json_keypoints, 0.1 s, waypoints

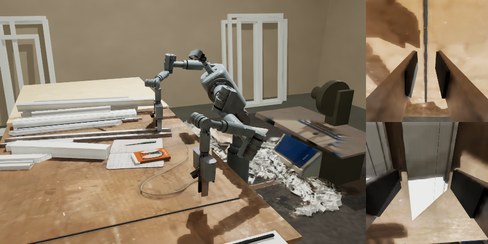R 531 68 30, 0 0 -100, 23 -97 0, 74. L 241 939 76, 1 0 -100, 39 -92 0, 26. Base. Head 24 58. Camera 274 2142 830, 4 -94 -34, -100 -4 0
{"right": {"points": [530.9, 68.1, 149.6, 520.3, 113.9, 29.6, 542.1, 22.5, 29.6]}, "left": {"points": [240.2, 939.1, 195.9, 250.3, 918.1, 76.0, 232.6, 960.5, 75.9]}, "base": [0.0, 0.0, 0.000], "head": [0.423, 1.011]}

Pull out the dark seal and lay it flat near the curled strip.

{"right": {"points": [521.1, 62.6, 182.0, 511.6, 107.5, 61.7, 532.1, 16.7, 62.2]}, "left": {"points": [240.1, 939.2, 195.8, 250.5, 918.3, 75.8, 232.7, 961.1, 75.8]}, "base": [-0.1, 0.0, 0.000], "head": [0.418, 1.006]}
